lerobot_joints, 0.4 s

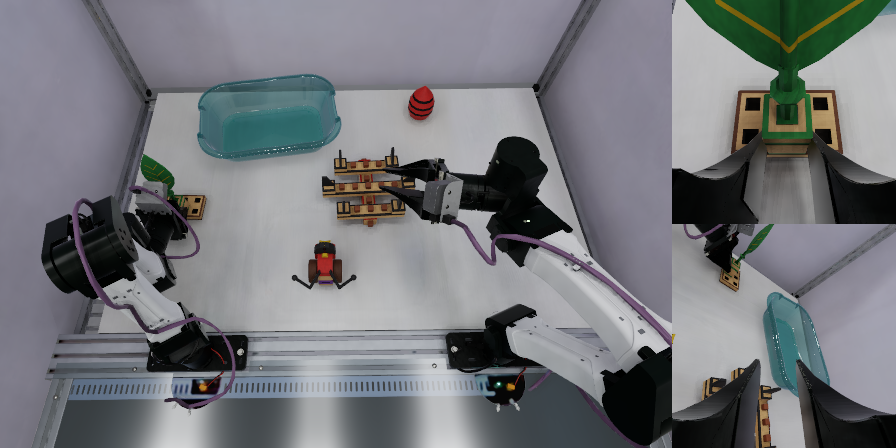R joints 22 54 40 9 -58 -53, 226 -69 303, 15 99 -4, 67 -7 74, 27. L joints 30 99 11 70 31 10, 330 398 39, 96 -5 -27, -5 -100 0, 31. Camera -165 17 872, 48 0 -88, -1 -100 -1
{"right_j1.pos": 22.4, "right_j2.pos": 53.5, "right_j3.pos": 39.6, "right_j4.pos": 8.9, "right_j5.pos": -58.5, "right_j6.pos": -52.6, "right_grip.pos": 31, "left_j1.pos": 29.6, "left_j2.pos": 99.5, "left_j3.pos": 11.0, "left_j4.pos": 70.3, "left_j5.pos": 31.2, "left_j6.pos": 9.8, "left_grip.pos": 36}

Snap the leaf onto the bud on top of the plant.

{"right_j1.pos": 22.4, "right_j2.pos": 53.5, "right_j3.pos": 39.6, "right_j4.pos": 8.9, "right_j5.pos": -58.5, "right_j6.pos": -52.6, "right_grip.pos": 32, "left_j1.pos": 29.7, "left_j2.pos": 99.3, "left_j3.pos": 10.3, "left_j4.pos": 71.1, "left_j5.pos": 29.5, "left_j6.pos": 9.2, "left_grip.pos": 21}
